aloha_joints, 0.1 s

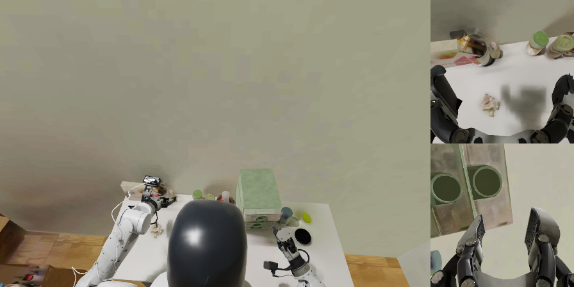R joints -117 -79 122 -120 -140 12 -57, 326 -286 253, 76 55 34, -31 -16 94, 56. L joints 71 -54 -86 -135 55 23 -80, 454 239 268, 80 -14 -58, -16 -99 2, 120. Camera -76 -33 1198, 69 4 -72, 6 -100 1
[1.237, -0.942, -1.497, -2.362, 0.967, 0.397, -1.397, 1.00, -2.041, -1.381, 2.121, -2.087, -2.447, 0.207, -0.995, 0.46]

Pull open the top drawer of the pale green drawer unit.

[1.237, -0.942, -1.497, -2.362, 0.967, 0.397, -1.397, 1.00, -2.031, -1.373, 2.108, -2.078, -2.471, 0.256, -1.007, 0.45]
